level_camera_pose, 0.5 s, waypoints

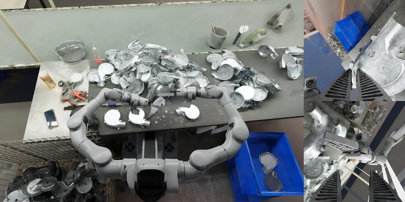R 88 1071 621, -96 28 10, -29 -82 -50, 78. L 86 1188 579, 90 43 -4, -34 76 55, 12. Camera 1402, 2 88 47, 100 -2 0
R522768405404528510471418450078 L521797395590543496466576555012

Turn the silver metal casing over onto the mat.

R522770404404527510471418451080 L506778414599499514498598521000
